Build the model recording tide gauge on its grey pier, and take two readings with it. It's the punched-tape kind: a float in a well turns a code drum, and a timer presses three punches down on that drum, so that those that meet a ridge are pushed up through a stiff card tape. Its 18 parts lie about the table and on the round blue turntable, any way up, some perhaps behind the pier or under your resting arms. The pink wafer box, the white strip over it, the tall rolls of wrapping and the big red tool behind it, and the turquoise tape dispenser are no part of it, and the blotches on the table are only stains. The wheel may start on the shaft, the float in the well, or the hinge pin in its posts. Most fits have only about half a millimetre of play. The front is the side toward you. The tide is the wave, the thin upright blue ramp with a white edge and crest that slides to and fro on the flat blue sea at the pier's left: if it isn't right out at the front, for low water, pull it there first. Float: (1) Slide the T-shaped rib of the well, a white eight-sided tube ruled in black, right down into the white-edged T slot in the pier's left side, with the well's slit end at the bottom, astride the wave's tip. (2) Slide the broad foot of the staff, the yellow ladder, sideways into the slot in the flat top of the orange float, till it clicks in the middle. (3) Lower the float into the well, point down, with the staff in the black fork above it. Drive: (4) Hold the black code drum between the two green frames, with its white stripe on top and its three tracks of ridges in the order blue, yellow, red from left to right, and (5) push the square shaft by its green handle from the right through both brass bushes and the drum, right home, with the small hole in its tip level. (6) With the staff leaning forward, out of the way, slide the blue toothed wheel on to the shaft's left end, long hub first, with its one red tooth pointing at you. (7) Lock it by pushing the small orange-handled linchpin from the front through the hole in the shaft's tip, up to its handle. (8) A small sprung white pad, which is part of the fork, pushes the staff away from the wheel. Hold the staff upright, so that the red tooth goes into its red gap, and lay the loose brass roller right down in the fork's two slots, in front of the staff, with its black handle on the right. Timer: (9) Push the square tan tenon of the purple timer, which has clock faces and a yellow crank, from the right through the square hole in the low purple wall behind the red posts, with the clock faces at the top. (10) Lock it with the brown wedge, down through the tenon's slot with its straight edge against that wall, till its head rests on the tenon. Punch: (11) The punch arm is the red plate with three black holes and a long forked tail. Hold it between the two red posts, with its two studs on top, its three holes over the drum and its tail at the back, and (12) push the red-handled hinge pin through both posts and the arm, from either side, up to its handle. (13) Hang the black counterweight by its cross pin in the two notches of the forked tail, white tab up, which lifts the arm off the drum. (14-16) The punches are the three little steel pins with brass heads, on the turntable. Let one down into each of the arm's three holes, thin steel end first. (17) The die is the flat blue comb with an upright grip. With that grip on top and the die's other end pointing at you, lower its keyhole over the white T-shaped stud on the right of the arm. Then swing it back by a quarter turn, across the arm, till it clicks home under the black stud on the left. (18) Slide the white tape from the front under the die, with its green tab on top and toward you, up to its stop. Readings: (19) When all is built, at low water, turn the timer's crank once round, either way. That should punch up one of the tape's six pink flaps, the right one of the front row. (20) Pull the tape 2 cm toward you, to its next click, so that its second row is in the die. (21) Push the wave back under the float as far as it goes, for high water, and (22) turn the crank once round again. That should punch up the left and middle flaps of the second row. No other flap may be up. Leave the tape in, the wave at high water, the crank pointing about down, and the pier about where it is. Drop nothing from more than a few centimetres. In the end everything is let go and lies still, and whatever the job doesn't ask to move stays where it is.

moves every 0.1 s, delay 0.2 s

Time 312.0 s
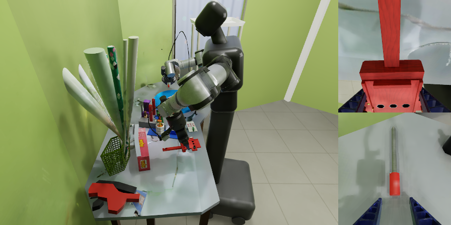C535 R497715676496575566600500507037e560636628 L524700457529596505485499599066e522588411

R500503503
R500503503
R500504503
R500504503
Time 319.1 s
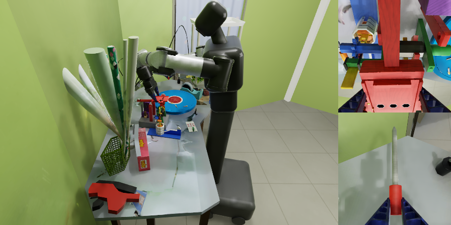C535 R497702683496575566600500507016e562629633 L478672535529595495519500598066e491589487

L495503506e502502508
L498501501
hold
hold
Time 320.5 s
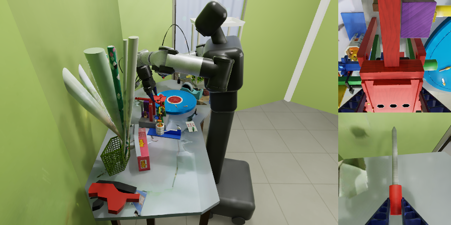C535 R480697678469571563587494549016e562626636 L476673538526596495520500598066e493590493

R460489464509462497490e503489506
R463490456510460497490e504489507
R468491449511459497490e503488506
R473492444512459497490e503488506
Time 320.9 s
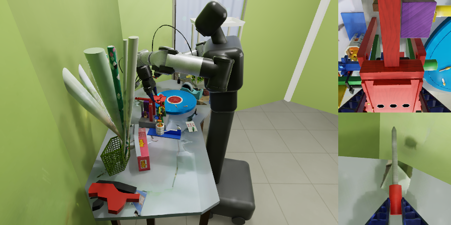C535 R463693664441566547546480586016e563621638 L476673538526596495520500598066e493590492

R481494439513458498490e504488506
R488494434512458499490e505487506
R497495433512459500490e505487506
R504496432511461502490e505487505
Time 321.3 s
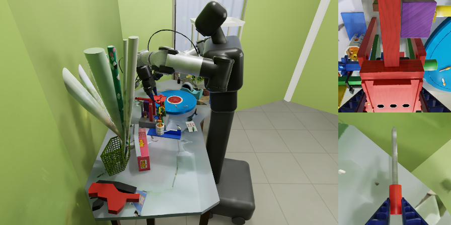C535 R454689640423562516488461591016e565616641 L476673538526596495520500598066e493590492

R511497433510462503490e505487505
R517496435510464504490e505487505
R522495439508467505490e505488504
R526494443507469505490e505489504
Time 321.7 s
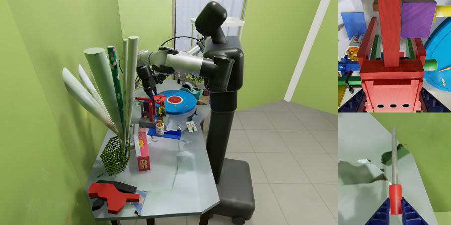C535 R457687613421558481445446563016e567611643 L476673538526596495520500598066e493590492

R528493449505473506490e505489503
R528493454503476506490e505491503
R528494460503478506490e504492502
R524493468502482505490e504493502
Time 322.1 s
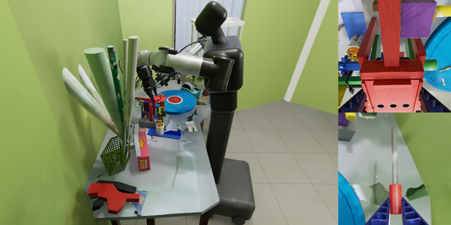C535 R468684591429554455430435531016e569606644 L476673538526596495520500598066e493590492

R521494475501486504490e503495501
R516495481501490504490e503497501
R511498488500495502490e503499501
R505499494e501499500
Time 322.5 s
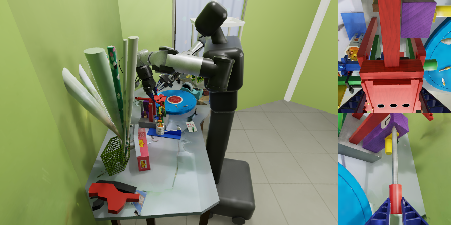C535 R475681581436551442431429514016e570604645 L476673538526596495520500598066e493590492

R502500498
R502500498
R501500498
R501500498
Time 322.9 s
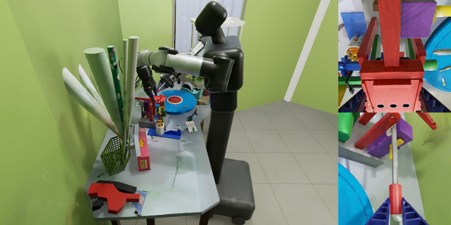C535 R476681580437550441431429514016e571604645 L476673538526596495520500598066e493590492

R501500498
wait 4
L500501500
L501502500
L502503499500500501490
L501503499
L500503499
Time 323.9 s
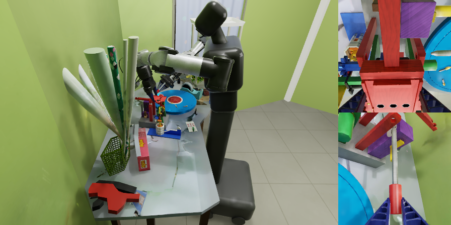C535 R477681580437550441431429514016e571604645 L476673538526597496520499598066e492590492

L500504500
L500505500
L500505499
L500505499
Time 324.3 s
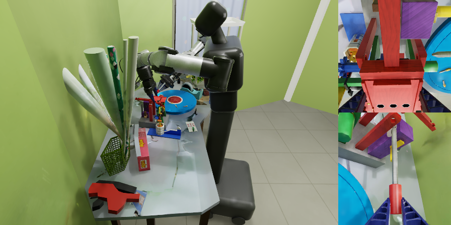C535 R477681580437550441431429514016e571604645 L476674538525597495520499598066e492590492

L500503500
L500503500
L500504500
L500505499
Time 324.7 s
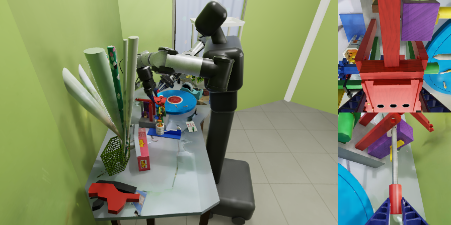C535 R477681580437550441431429514016e571604645 L476675538525597495520499598066e492591492

L500505499
L500505500
L500504500500500499490
L500504500
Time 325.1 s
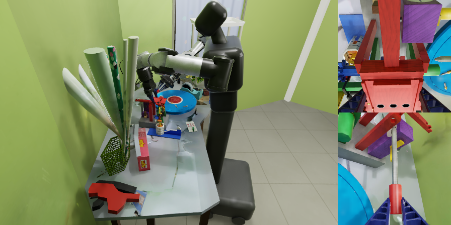C535 R477681580437550441431429514016e571604645 L476677537525597495520500598066e492591492

L501504500
L502505500
L501505500
L501505500
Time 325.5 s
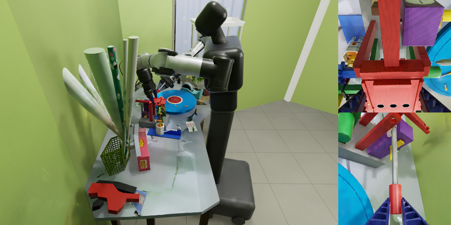C535 R477681580437550441431429514016e571604645 L476678537526596496520499598066e492592492

L500503500
L500502500
hold
hold
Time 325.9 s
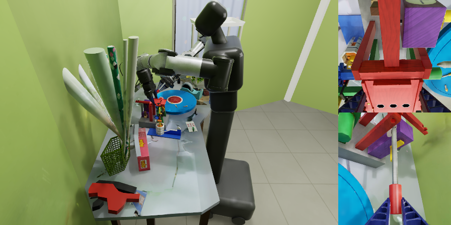C535 R477681580437550441431429514016e571604645 L476679537526596495520499598066e492593493

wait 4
R501500498
R501500497499500500490
R501500496
hold
hold
R500500499
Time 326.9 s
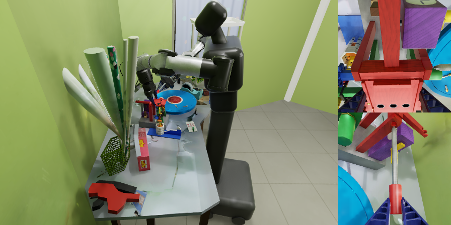C535 R477681578437550440431429514016e571605645 L476679537526596495520499598066e492593493

R500500497
R499500497
R499500498
R499500498
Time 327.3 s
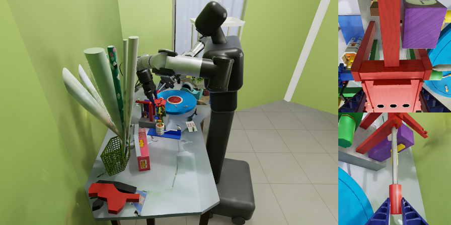C535 R477681577437550440431429514016e571605645 L476679537526596495520499598066e492593493

R499500496
R499499495
R499499496
R499500496
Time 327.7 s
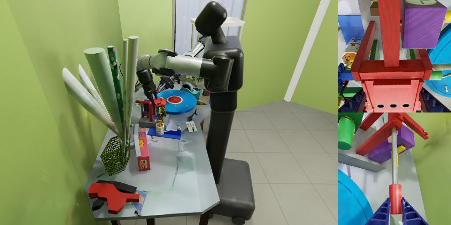C535 R477681576437550441431429514016e570606645 L476679537526596495520499598066e492593493

R499500496
R499500496
R499500496
R499500498
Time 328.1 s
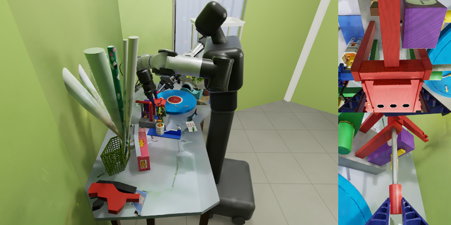C535 R476681574437550440431429515016e570607644 L476679537526596495520499598066e492593493

hold
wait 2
R500500499
R499500497
R499500495
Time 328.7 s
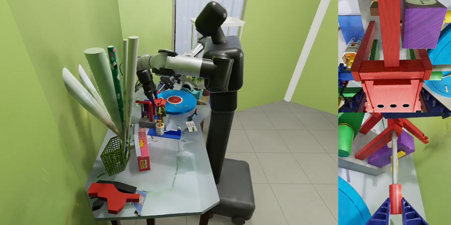C535 R476681574437550441431429514016e569607644 L476679537526596495520499598066e492593493

R499500497
R499500497
R499500496
R499500495
